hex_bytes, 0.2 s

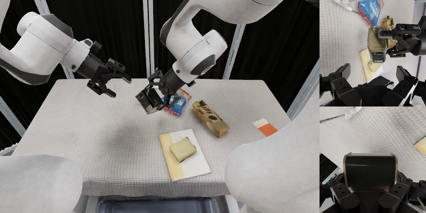R -36 509 581, -68 74 -3, 54 47 -69, 82. L -144 429 553, 70 71 0, 71 -70 -2, 85. Camera 669, -1 69 73, 100 2 0

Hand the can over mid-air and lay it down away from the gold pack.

7707EF85C8247D181A6668047FE7FA8067F980E002
